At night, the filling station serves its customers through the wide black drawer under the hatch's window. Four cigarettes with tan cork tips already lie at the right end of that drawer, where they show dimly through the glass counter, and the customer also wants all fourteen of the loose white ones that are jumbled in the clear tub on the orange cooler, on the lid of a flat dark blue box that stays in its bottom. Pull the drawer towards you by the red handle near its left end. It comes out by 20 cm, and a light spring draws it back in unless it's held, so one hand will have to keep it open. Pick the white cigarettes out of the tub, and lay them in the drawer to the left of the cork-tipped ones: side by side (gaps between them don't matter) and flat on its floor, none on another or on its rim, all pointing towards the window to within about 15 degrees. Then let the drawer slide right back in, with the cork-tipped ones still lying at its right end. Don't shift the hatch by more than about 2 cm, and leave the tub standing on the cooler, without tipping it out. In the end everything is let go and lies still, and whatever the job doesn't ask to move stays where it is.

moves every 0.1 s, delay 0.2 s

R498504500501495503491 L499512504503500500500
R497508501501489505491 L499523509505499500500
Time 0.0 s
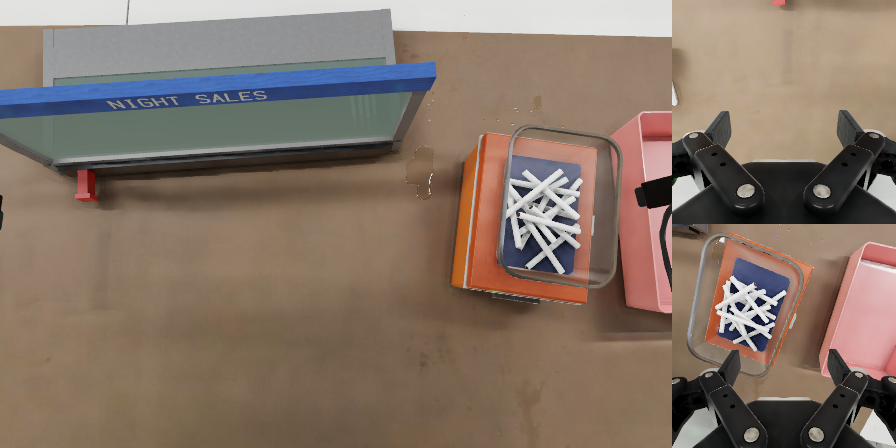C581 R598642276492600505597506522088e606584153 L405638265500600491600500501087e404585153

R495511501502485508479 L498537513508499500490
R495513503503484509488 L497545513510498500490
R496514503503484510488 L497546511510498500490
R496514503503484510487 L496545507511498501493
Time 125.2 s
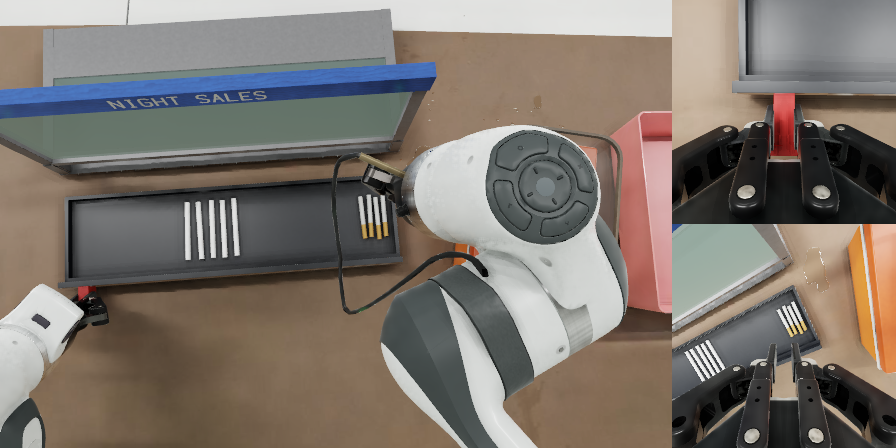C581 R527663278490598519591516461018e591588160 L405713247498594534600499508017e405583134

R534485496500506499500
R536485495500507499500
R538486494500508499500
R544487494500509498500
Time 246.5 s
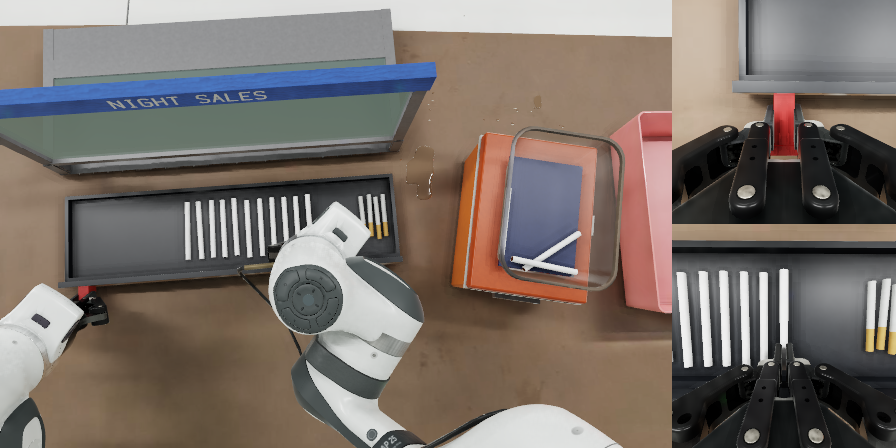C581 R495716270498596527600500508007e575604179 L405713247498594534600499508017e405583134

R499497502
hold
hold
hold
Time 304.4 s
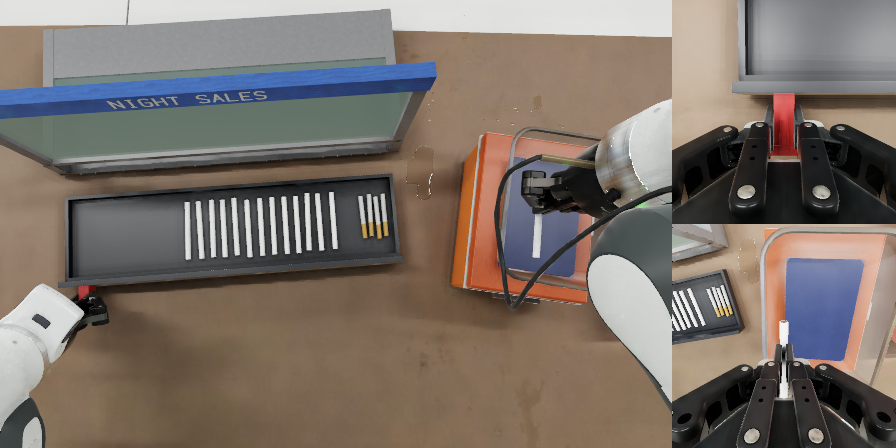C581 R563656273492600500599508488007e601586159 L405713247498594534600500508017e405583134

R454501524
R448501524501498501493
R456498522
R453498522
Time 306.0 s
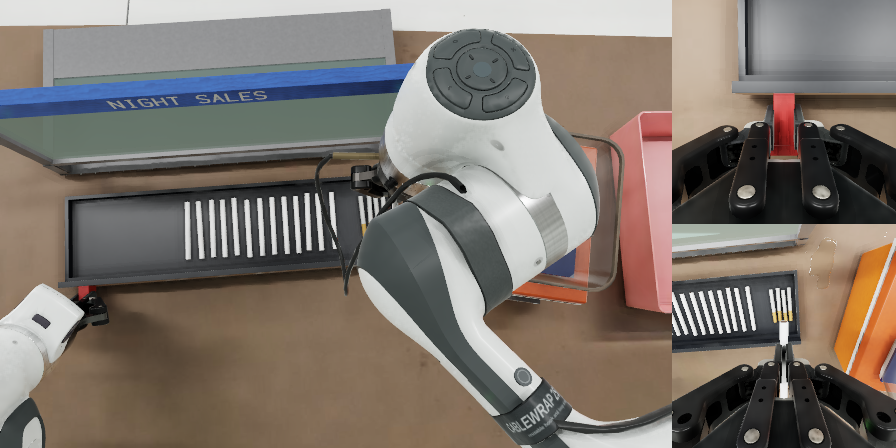C581 R522669279499600498600501500007e587599180 L405713247498594534600500508017e405583134

R468529518503498503493
R469535518503498503493
R474528516503499503493
R477532515502499502493
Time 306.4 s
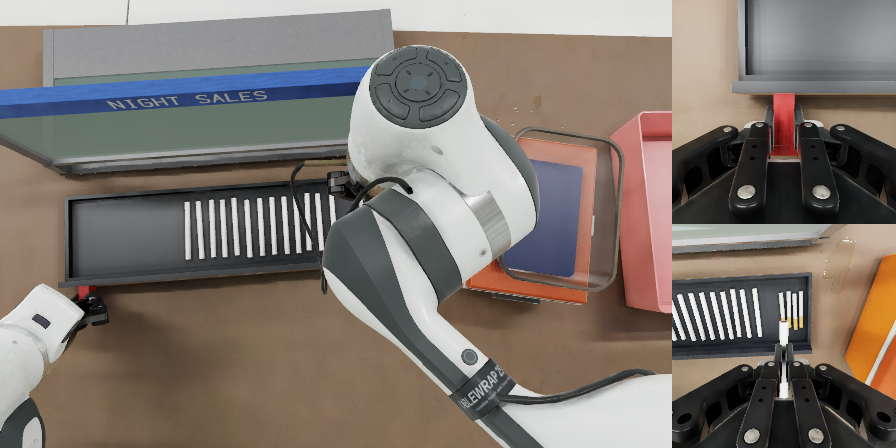C581 R515680281500600498600500504007e584604184 L405713247498594534600500508017e405583134

R480535514502499502493
R480540513502499502493
R482532512503499502493
R484535511503499502493
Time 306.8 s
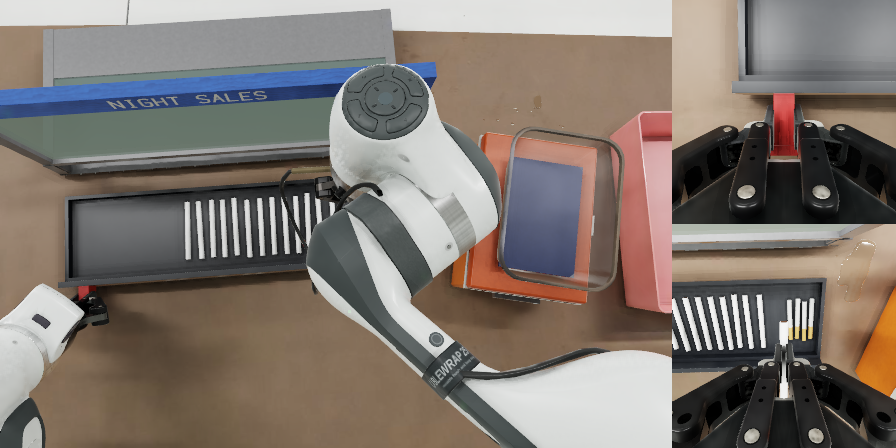C581 R513690282501600497600499506007e582607187 L405713247498594534600500508017e405583134

R486535511503499502493
R488534510503500502493
R489533510503500503493
R490529510503501503493
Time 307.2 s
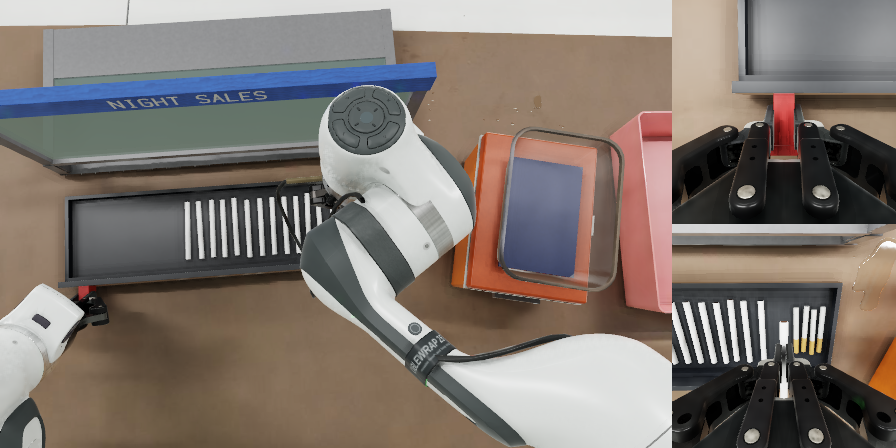C581 R512702282502600497600498508007e580611189 L405713247498594534600500508017e405583134

R490524510503501503493
R490515510503501502493
R490512509503501502493
R490510509503501503493
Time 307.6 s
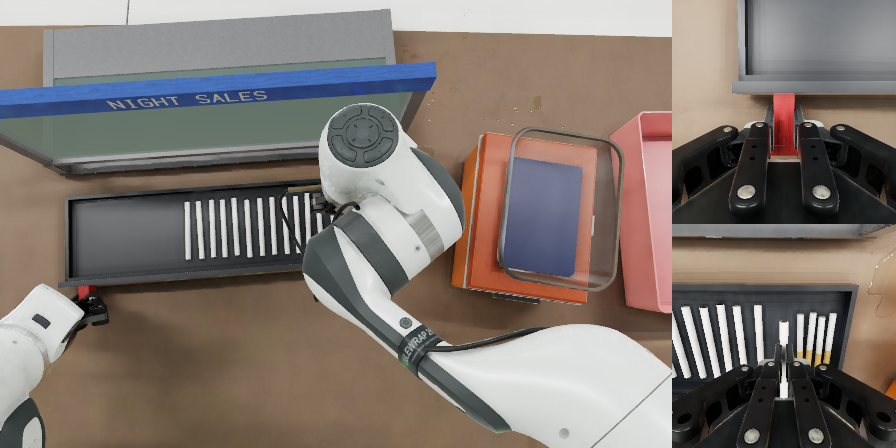C581 R512710281502600497600498508007e580612190 L405713247498594534600500508017e405583134

R490510509503502503493
R490508509503502503493
R490508509503502503493
R490508509503502503493
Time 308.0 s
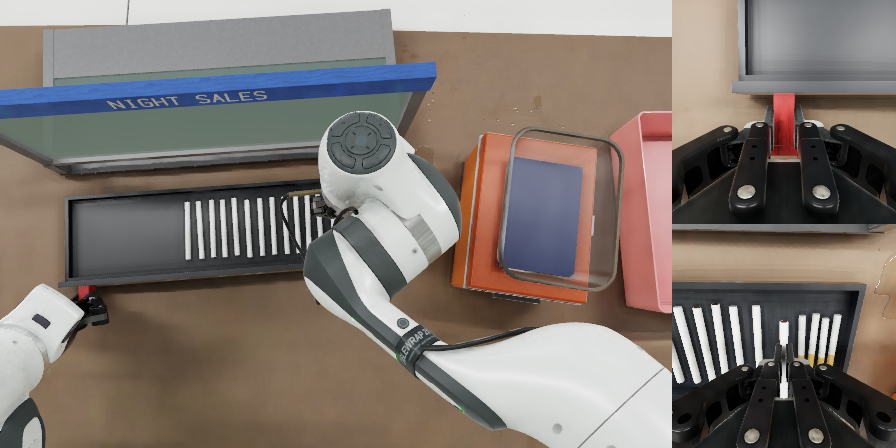C581 R512712280502600497600498509007e580612191 L405713247498594534600500508017e405583134

R490509509503502503493
R490509509503502502493
R490506510503502502493
R490504511503502502493
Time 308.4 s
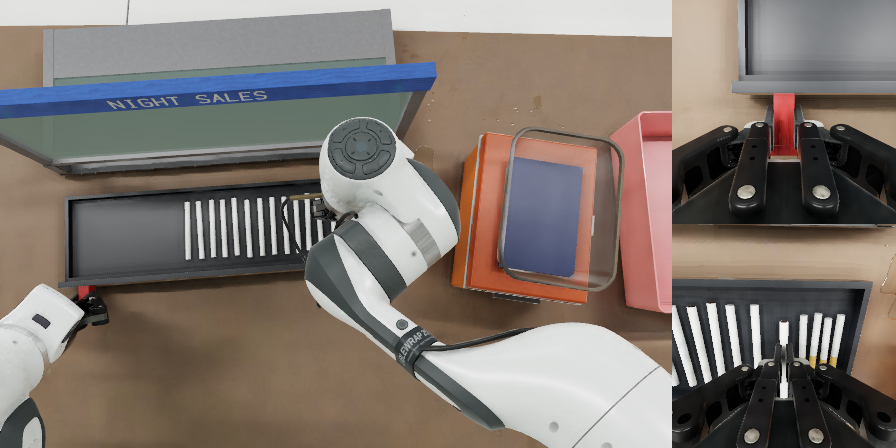C581 R512714280502600497600498509007e580612191 L405713247498594534600500508017e405583134

R489502511503502503493
R489501512503502503493
R489501512503502503493
R489501512503502503493
R491501510502502502493
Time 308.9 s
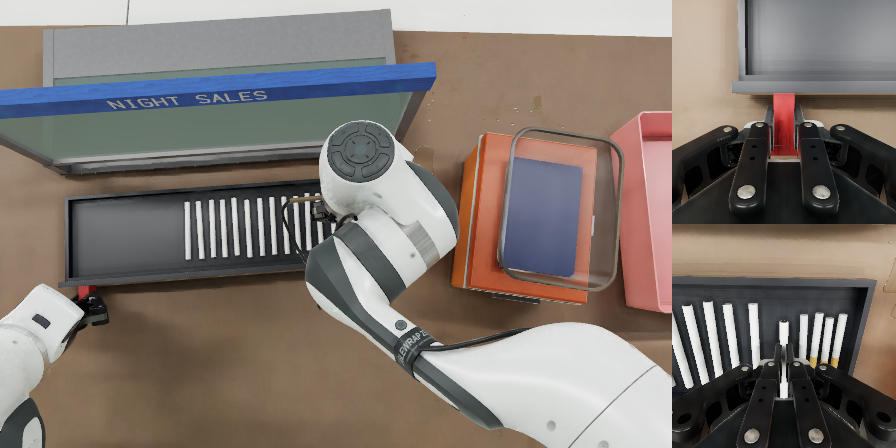C581 R511715280502600498600499509007e580613191 L405713247498594534600500508017e405583134

R492501507
R494500505
R496499504
R498499502
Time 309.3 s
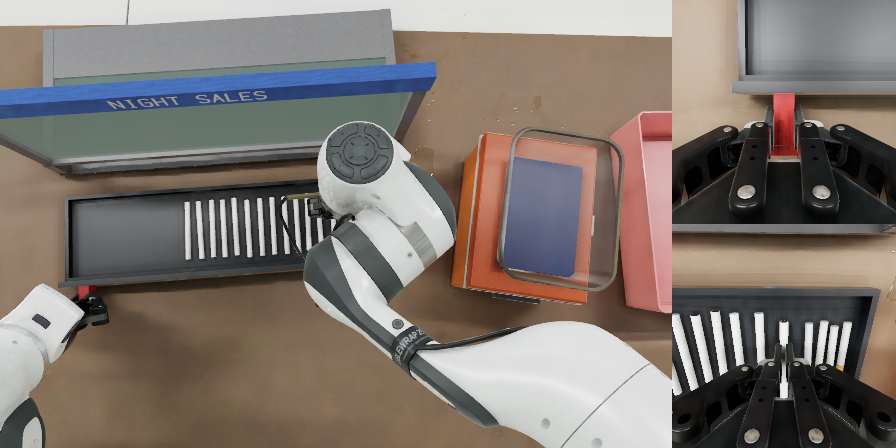C581 R510716282501600500600499508007e579613191 L405713247498594534600500508017e405583134

hold
hold
R500499498
R500499497
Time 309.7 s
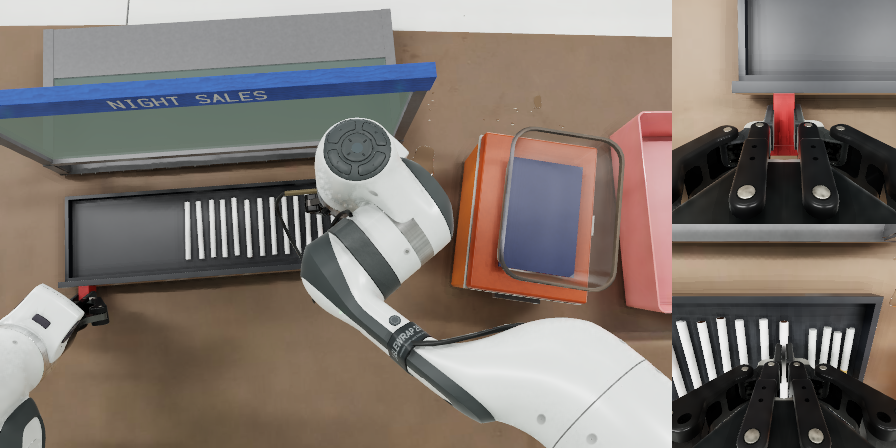C581 R509715283500600500600500508007e579614192 L405713247498594534600500508017e405583134

R500500497
R501500497
R500500497
R500499498
R500499498
hold
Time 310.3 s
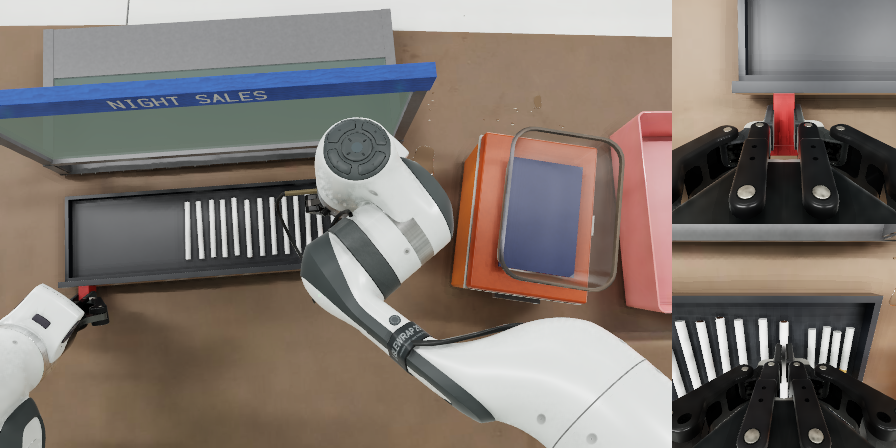C581 R509716283500600500600500508007e579614192 L405713247498594534600500508017e405583134

hold
hold
hold
R500499499500500500514
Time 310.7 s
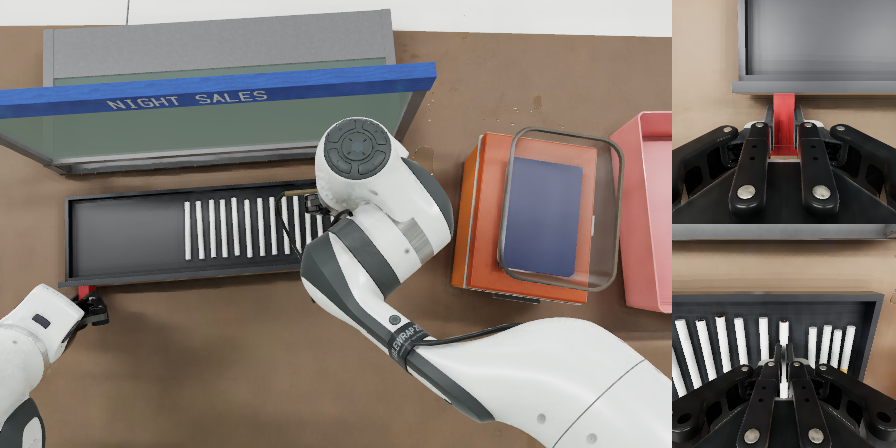C581 R509716282500600499600500507007e579614192 L405713247498594534600500508017e405583134

R500499500500500500507
R501499500500500500507
hold
hold
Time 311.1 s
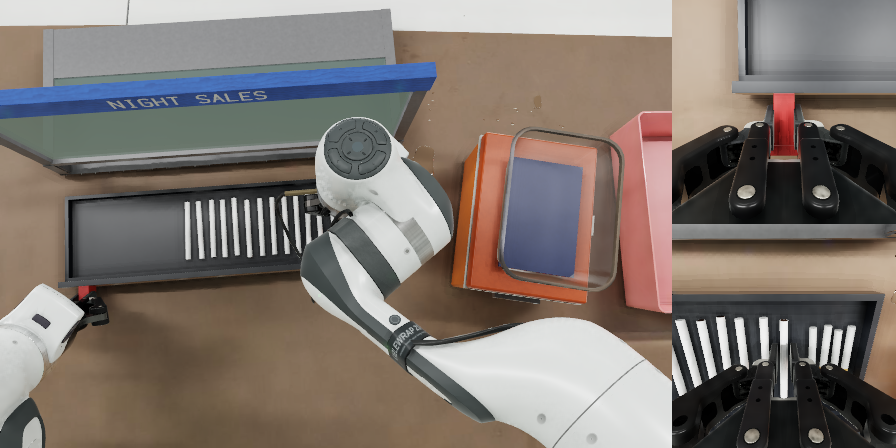C581 R509716282500600499600500507014e579614192 L405713247498594534600500508017e405583134

hold
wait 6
R500488499
R500476499
R508457499
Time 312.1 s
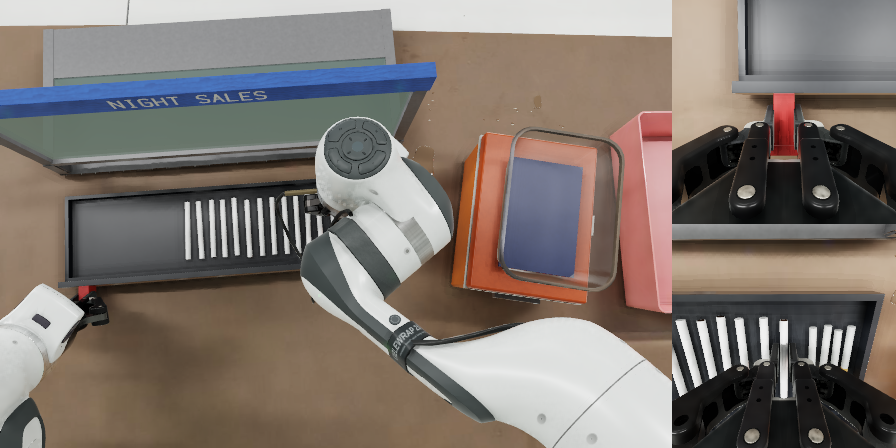C581 R509715282500600499600500507013e579614191 L405713247498594534600500508017e405583134

R515442498
R529434496501499500505
R540433495501499500505
R549437493500499500506
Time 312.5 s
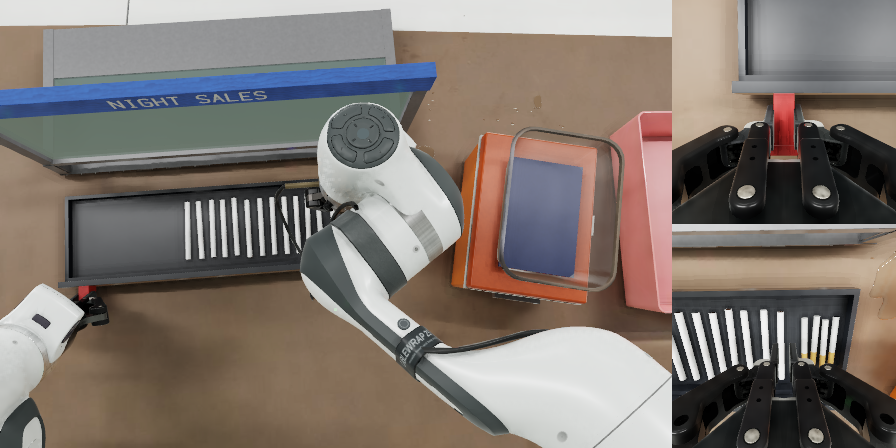C581 R512701283500600499600500506013e581609188 L405713247498594534600500508017e405583134

R554442490
R557447489
R558449488
R559452488
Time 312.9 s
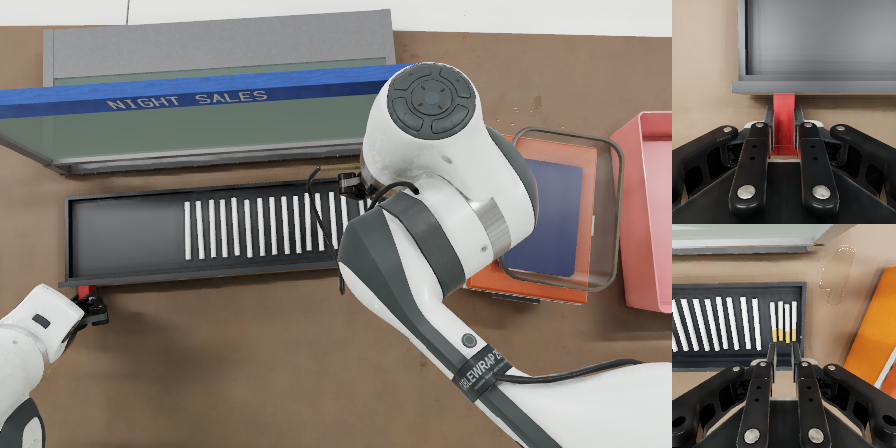C581 R525681283500600499600500506019e587601181 L405713247498594534600500508017e405583134

R560454487
R563458487501499500505
R565461487501499500505
R561470488501499500507
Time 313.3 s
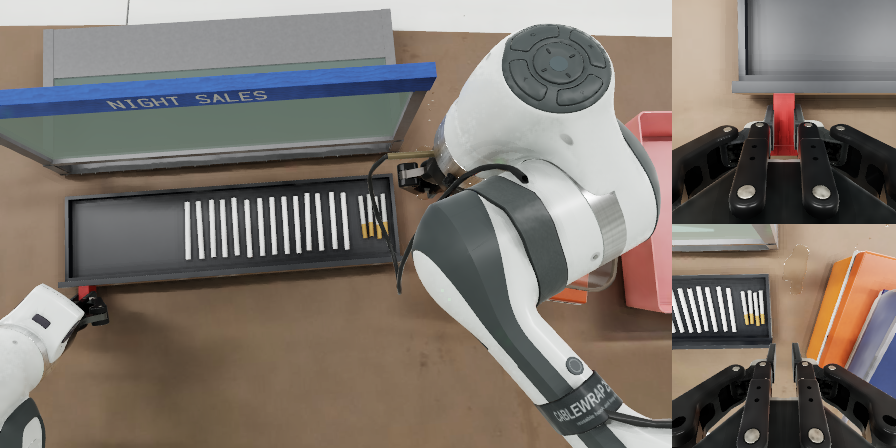C581 R543664281500600499600500506019e594594173 L405713247498594534600500508017e405583134

R555478488
R550484489
R535492491
R535495491
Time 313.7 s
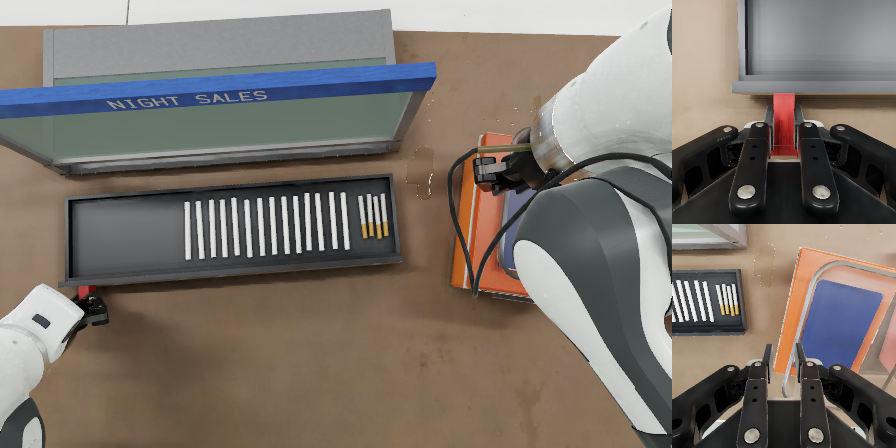C581 R560654279499600500600501506026e599589166 L405713247498594534600500508017e405583134

R535497491
R536498491
R535498492
R526499492
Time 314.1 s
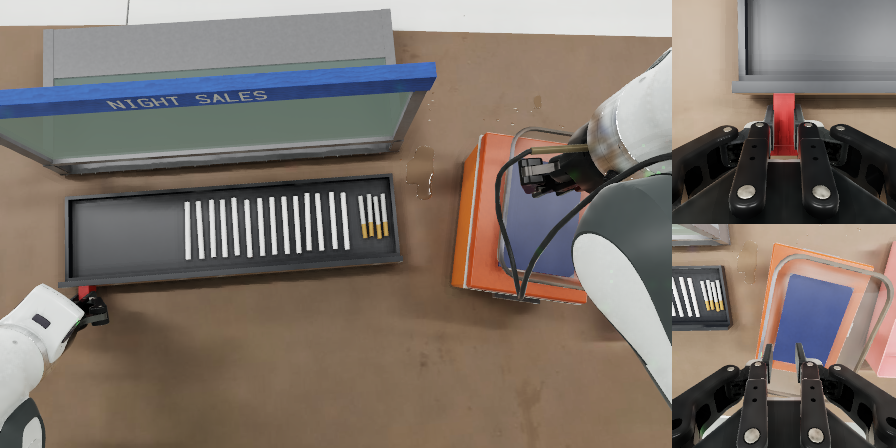C581 R570651278500600500600501506026e601588163 L405713247498594534600500508017e405583134

R521500492
R517502493
R516503493
R515503494
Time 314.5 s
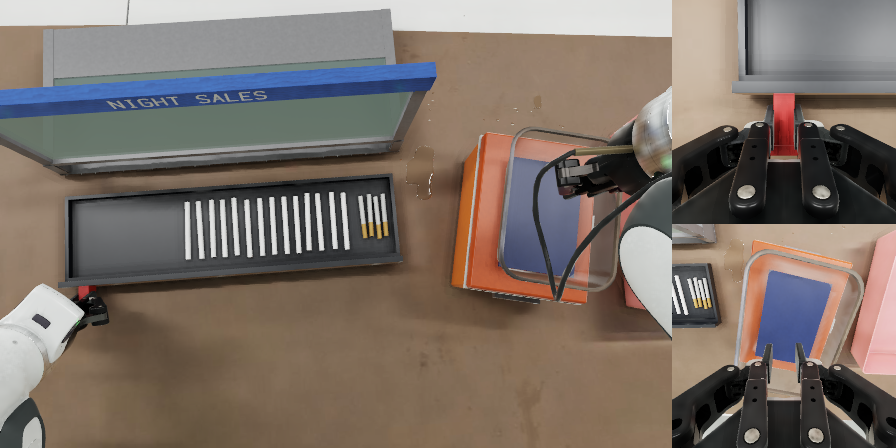C581 R577650277499600500600501506026e602587161 L405713247498594534600500508017e405583134

R515503494
R514503495
R513503495
R512503495
